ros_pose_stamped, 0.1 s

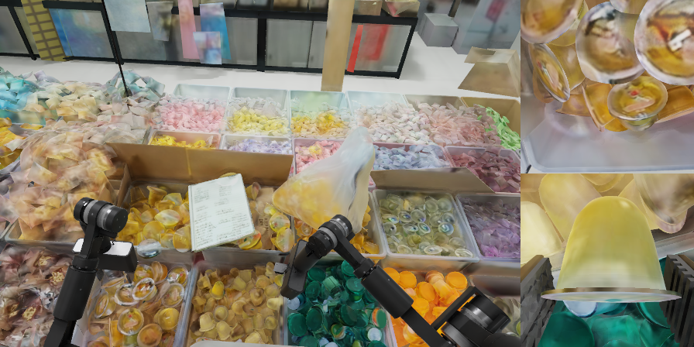R 533 -54 56, 20 20 -96, 96 -24 15, 46. L 483 430 114, 0 1 -100, -3 -100 -1, 80. Camera -20 24 1006, 73 2 -68, 5 -100 3
right_pose: {position: {x: 0.5328, y: -0.0541, z: 0.0561}, orientation: {x: -0.775, y: -0.616, z: -0.144, w: 0.017}}
right_gripper: {position: 0.0455}
left_pose: {position: {x: 0.4830, y: 0.4303, z: 0.1135}, orientation: {x: -1.000, y: 0.013, z: 0.002, w: 0.007}}
left_gripper: {position: 0.0800}

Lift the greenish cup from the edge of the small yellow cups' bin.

right_pose: {position: {x: 0.5314, y: -0.0537, z: 0.0732}, orientation: {x: -0.776, y: -0.613, z: -0.148, w: 0.014}}
right_gripper: {position: 0.0385}
